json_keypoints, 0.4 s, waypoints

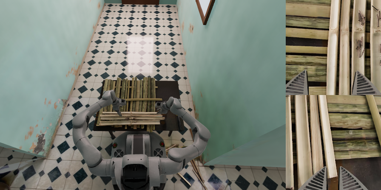R 566 -203 69, 22 29 -93, 97 -16 18, 23. L 580 171 67, 5 -16 -99, -100 -1 -5, 93. Camera -122 -40 1408, 55 -1 -83, -2 -100 0
{"right": {"points": [539.1, -237.7, 180.5, 544.8, -199.3, 65.0, 586.2, -206.3, 72.6]}, "left": {"points": [574.4, 189.9, 185.4, 523.6, 170.8, 64.3, 636.6, 171.4, 69.7]}}

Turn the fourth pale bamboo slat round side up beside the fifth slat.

{"right": {"points": [542.4, -237.5, 166.6, 559.1, -200.6, 53.2, 578.5, -203.9, 56.7]}, "left": {"points": [576.1, 189.4, 181.1, 524.8, 170.6, 59.9, 639.2, 170.2, 65.7]}}
